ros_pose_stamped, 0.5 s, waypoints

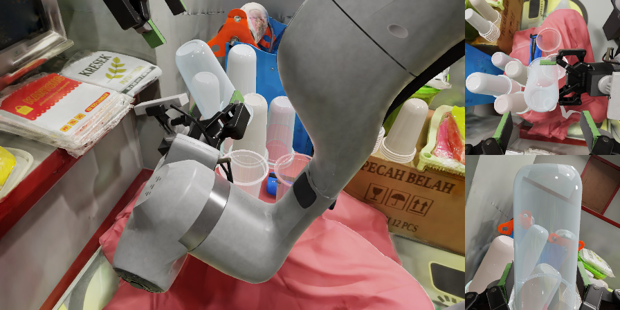R 487 36 284, 96 -25 12, -28 -85 46, 78. L 476 108 420, -1 -51 -86, -96 24 -13, 87. Camera -72 22 668, 73 -2 -68, 0 -100 3
right_pose: {position: {x: 0.4867, y: 0.0364, z: 0.2836}, orientation: {x: 0.660, y: 0.074, z: 0.698, w: 0.267}}
right_gripper: {position: 0.0777}
left_pose: {position: {x: 0.4760, y: 0.1077, z: 0.4197}, orientation: {x: 0.579, y: -0.771, z: 0.211, w: 0.164}}
left_gripper: {position: 0.0871}

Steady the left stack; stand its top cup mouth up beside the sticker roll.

right_pose: {position: {x: 0.4858, y: 0.0378, z: 0.2859}, orientation: {x: 0.524, y: 0.408, z: 0.454, w: 0.594}}
right_gripper: {position: 0.0778}
left_pose: {position: {x: 0.4757, y: 0.1066, z: 0.4197}, orientation: {x: 0.577, y: -0.772, z: 0.211, w: 0.164}}
left_gripper: {position: 0.0876}
